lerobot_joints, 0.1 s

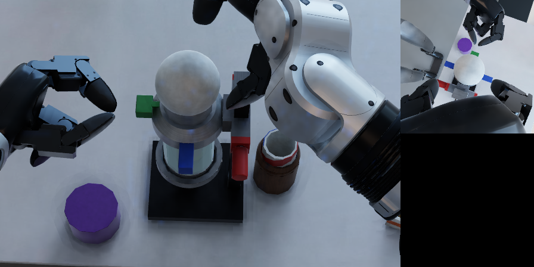R joints -86 -31 58 23 3 50 29, 392 -9 265, -14 42 -90, 94 33 1, 77, tips -19 29 128, -21 118 126, -50 35 57. L joints -41 34 -26 34 -28 8 -15, 384 94 166, -3 -98 -20, 100 -2 -2, 6, tips 3 74 122, 5 87 128, 44 38 56. Camera 4 -1 863, 46 1 -89, 2 -100 0
{"right_j1.pos": -86.1, "right_j2.pos": -30.8, "right_j3.pos": 58.2, "right_j4.pos": 22.5, "right_j5.pos": 3.0, "right_j6.pos": 50.2, "right_j7.pos": 29.3, "right_grip.pos": 81, "right_thumb_x.pos": -18.5, "right_thumb_y.pos": 28.8, "right_thumb_z.pos": 127.6, "right_index_x.pos": -20.8, "right_index_y.pos": 117.9, "right_index_z.pos": 125.5, "right_middle_x.pos": -50.3, "right_middle_y.pos": 35.5, "right_middle_z.pos": 56.7, "left_j1.pos": -40.6, "left_j2.pos": 34.5, "left_j3.pos": -26.5, "left_j4.pos": 33.6, "left_j5.pos": -27.6, "left_j6.pos": 8.3, "left_j7.pos": -15.4, "left_grip.pos": 6, "left_thumb_x.pos": 2.8, "left_thumb_y.pos": 74.5, "left_thumb_z.pos": 121.8, "left_index_x.pos": 5.2, "left_index_y.pos": 86.5, "left_index_z.pos": 128.0, "left_middle_x.pos": 43.9, "left_middle_y.pos": 37.8, "left_middle_z.pos": 56.1}

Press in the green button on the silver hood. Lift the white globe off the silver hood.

{"right_j1.pos": -91.3, "right_j2.pos": -26.9, "right_j3.pos": 60.3, "right_j4.pos": 32.9, "right_j5.pos": 2.1, "right_j6.pos": 43.7, "right_j7.pos": 33.2, "right_grip.pos": 90, "right_thumb_x.pos": -18.5, "right_thumb_y.pos": 28.8, "right_thumb_z.pos": 127.6, "right_index_x.pos": -20.8, "right_index_y.pos": 117.9, "right_index_z.pos": 125.5, "right_middle_x.pos": -50.3, "right_middle_y.pos": 35.5, "right_middle_z.pos": 56.7, "left_j1.pos": -40.7, "left_j2.pos": 34.7, "left_j3.pos": -25.7, "left_j4.pos": 33.1, "left_j5.pos": -28.4, "left_j6.pos": 8.6, "left_j7.pos": -15.5, "left_grip.pos": 3, "left_thumb_x.pos": 2.8, "left_thumb_y.pos": 74.5, "left_thumb_z.pos": 121.8, "left_index_x.pos": 5.2, "left_index_y.pos": 86.5, "left_index_z.pos": 128.0, "left_middle_x.pos": 43.9, "left_middle_y.pos": 37.8, "left_middle_z.pos": 56.1}
